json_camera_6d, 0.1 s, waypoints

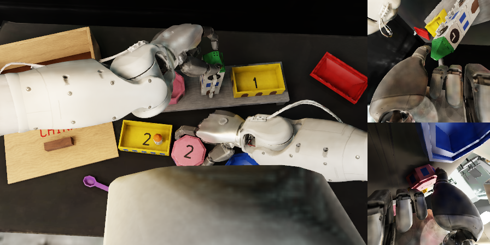R 24 76 777, -44 50 75, 51 83 -25, 82, tips -66 -43 202, -67 -142 202, -28 -75 100, -8 -78 93, 10 -86 82. L 70 -144 658, 64 16 75, -12 -95 30, 36, tips -49 73 196, -47 119 197, -26 77 97, -6 79 93, 13 86 84. Camera 783, 0 -30 -96
{"right": {"position": [0.024, 0.076, 0.777], "rotation": [0.744, -0.270, 0.612, 0.506, 0.825, -0.251], "gripper": 0.082, "thumb": [-0.066, -0.043, 0.202], "index": [-0.067, -0.142, 0.202], "middle": [-0.028, -0.075, 0.100], "ring": [-0.008, -0.078, 0.093], "little": [0.010, -0.086, 0.082]}, "left": {"position": [0.070, -0.144, 0.658], "rotation": [-0.761, 0.283, 0.584, -0.122, -0.946, 0.300], "gripper": 0.036, "thumb": [-0.049, 0.073, 0.196], "index": [-0.047, 0.119, 0.197], "middle": [-0.026, 0.077, 0.097], "ring": [-0.006, 0.079, 0.093], "little": [0.013, 0.086, 0.084]}}

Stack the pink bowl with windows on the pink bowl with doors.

{"right": {"position": [0.024, 0.076, 0.778], "rotation": [0.747, -0.272, 0.607, 0.507, 0.824, -0.254], "gripper": 0.039, "thumb": [-0.066, -0.043, 0.202], "index": [-0.067, -0.142, 0.202], "middle": [-0.028, -0.075, 0.100], "ring": [-0.008, -0.078, 0.093], "little": [0.010, -0.086, 0.082]}, "left": {"position": [0.069, -0.144, 0.659], "rotation": [-0.762, 0.283, 0.583, -0.122, -0.946, 0.299], "gripper": 0.040, "thumb": [-0.049, 0.074, 0.196], "index": [-0.047, 0.118, 0.197], "middle": [-0.026, 0.077, 0.097], "ring": [-0.006, 0.079, 0.093], "little": [0.013, 0.086, 0.084]}}
